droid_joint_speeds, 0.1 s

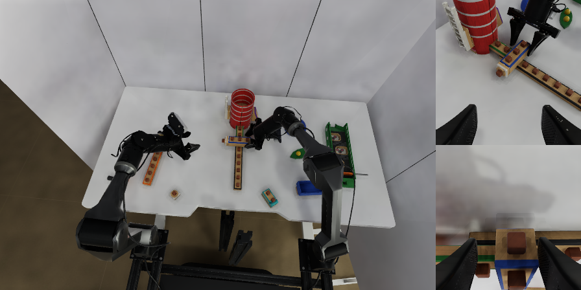R joints 20 129 -103 32 61 96, 424 -45 34, 0 51 -86, -100 0 0, 51. L joints -2 69 -54 -48 51 72, 302 169 213, 47 -61 -63, -79 -62 1, 55. Camera -149 49 993, 49 3 -87, 7 -100 1

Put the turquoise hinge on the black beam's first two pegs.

[0.00, 0.03, -0.05, 0.00, 0.02, 0.00, 0.44, 0.00, 0.00, 0.00, 0.00, 0.00, 0.00, 0.45]
